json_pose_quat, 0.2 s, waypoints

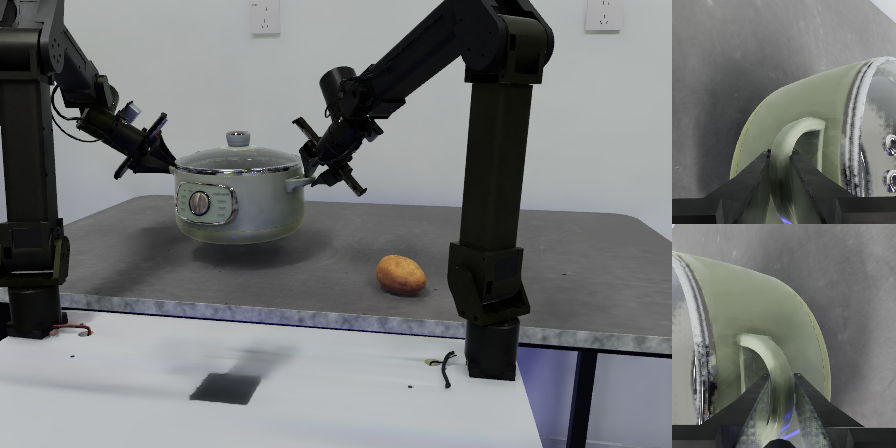R 347 -9 164, 58 51 -64, -18 -68 -71, 13. L 412 288 166, 50 -64 -58, -11 -71 70, 12. Camera -632 -220 343, 95 16 -25, 17 -99 0
{"right": {"position": [0.347, -0.009, 0.164], "rotation": [0.345, -0.881, 0.202, -0.252], "gripper": 0.013}, "left": {"position": [0.412, 0.288, 0.166], "rotation": [0.378, 0.886, 0.051, 0.262], "gripper": 0.012}}

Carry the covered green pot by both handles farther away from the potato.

{"right": {"position": [0.346, 0.006, 0.160], "rotation": [0.330, -0.887, 0.198, -0.255], "gripper": 0.000}, "left": {"position": [0.408, 0.302, 0.164], "rotation": [0.391, 0.885, 0.051, 0.249], "gripper": 0.000}}
